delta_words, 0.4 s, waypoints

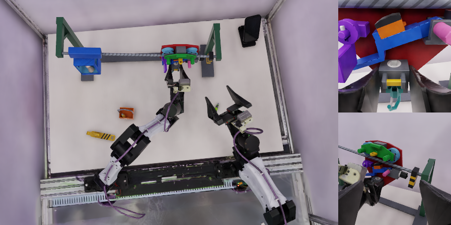R 188 1025 263, -45 -43 79, 87 -1 49, 86. L 35 1147 419, -1 -33 95, 99 13 5, 38. Camera 1391, 1 98 19, 100 -1 0

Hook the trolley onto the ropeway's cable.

R right 0 open 1 L right 7 down 9 tipaway 1 cw 1 tipleft 1 close 38
